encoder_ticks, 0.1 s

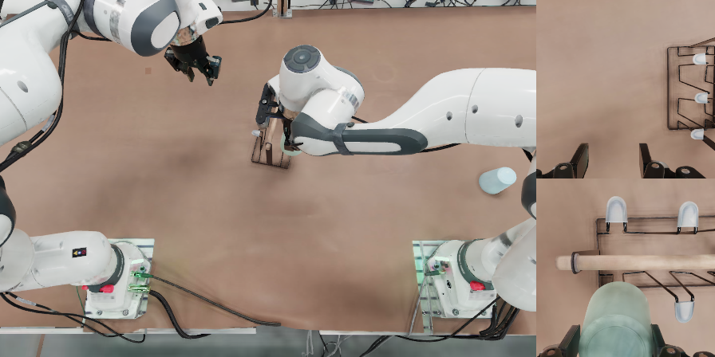R joints 45 16 10 -110 -5 127 -19, 357 -22 187, 0 -1 -100, 97 -23 0, 61. L joints 9 -1 -40 -113 -2 112 -18, 465 225 320, 0 0 -100, -23 -97 0, 46. Camera -42 32 1050, 30 2 -95, -1 -100 -3
2562,2235,2161,800,1992,3488,1832,61,2149,2032,1588,767,2026,3325,1841,46

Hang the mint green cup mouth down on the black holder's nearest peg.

2564,2265,2159,806,1986,3514,1837,22,2149,2032,1588,767,2026,3325,1841,46
